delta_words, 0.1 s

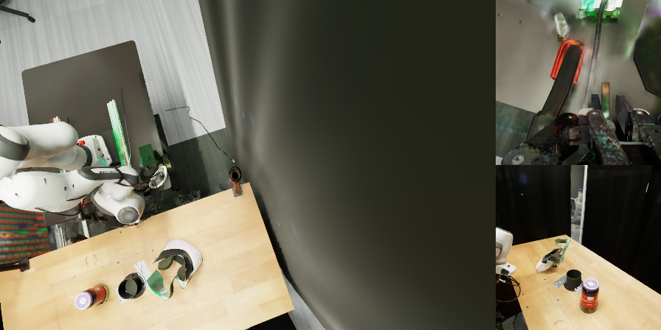R -523 1262 187, -26 89 39, 82 -1 57, 20. Camera 1258, 0 97 24, 100 0 0

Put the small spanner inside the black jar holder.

R right 0 open 1
